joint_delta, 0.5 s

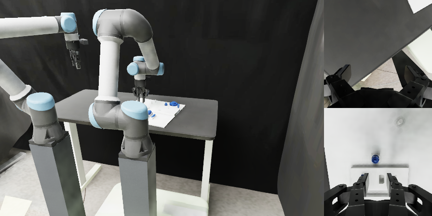R joints -177 -69 112 -132 -90 14, 526 -88 62, -1 0 -100, -19 -98 1, 29. L joints -204 -118 115 -88 -89 18, 330 253 326, 2 1 -100, -67 -74 -3, 85. Camera -807 -576 585, 90 22 -38, 24 -97 -1

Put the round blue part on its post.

R462500487507499462499
